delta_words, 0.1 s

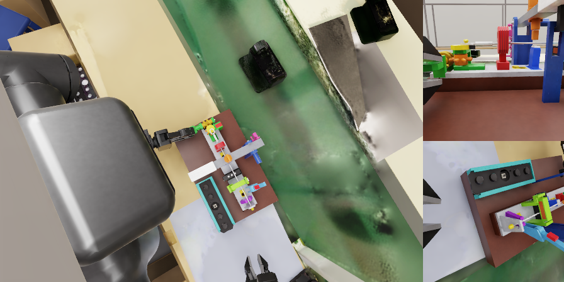R 131 823 -226, -9 81 58, 99 0 15, 25. L -78 882 188, 92 22 32, -21 97 -8, 22. Camera 973, 0 98 18, 100 0 0

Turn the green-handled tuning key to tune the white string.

R right 0 close 1 L right 1 up 4 away 3 tipnear 24 ccw 5 tipright 8 open 19
